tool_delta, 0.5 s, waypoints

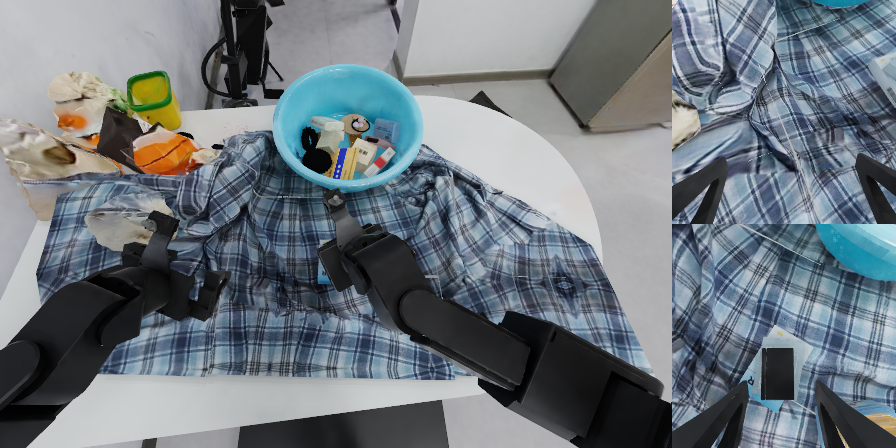R 11 479 221, -27 83 50, 87 -1 49, 52. L -221 453 181, 23 74 63, 94 0 -35, 100. Base. Camera 569, 0 87 50, 100 0 0

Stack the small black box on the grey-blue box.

R467585428500504501530 L500500500500500500499 B500500500
